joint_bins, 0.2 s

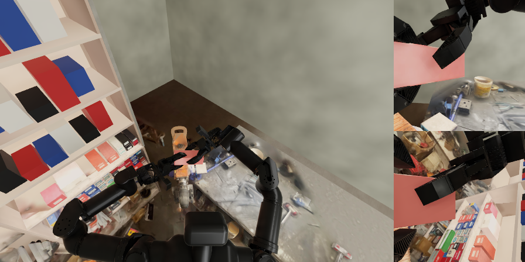R joints 72 -163 -84 -63 -76 29 72, 485 114 317, -33 77 -55, 94 24 -23, 89. L joints 55 95 59 -131 7 -3 -13, 478 123 321, 64 -72 -27, -26 12 -96, 53. Camera -62 17 1206, 65 4 -76, 7 -100 1

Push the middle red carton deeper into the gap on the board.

128 128 128 128 128 128 128 220 128 128 128 128 128 128 128 34
